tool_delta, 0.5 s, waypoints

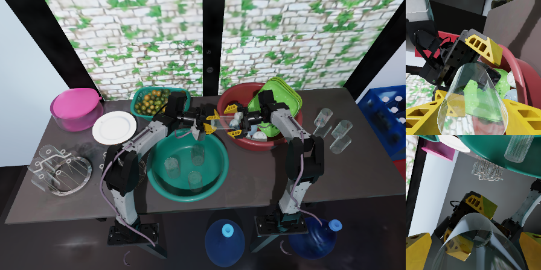R 89 733 571, -98 20 -4, 11 35 -93, 87. L 31 716 557, 98 22 -4, -22 94 -25, 52. Camera 995, -2 82 57, 100 3 0

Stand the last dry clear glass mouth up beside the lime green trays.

R501501500500500501460 L500500500500500500459
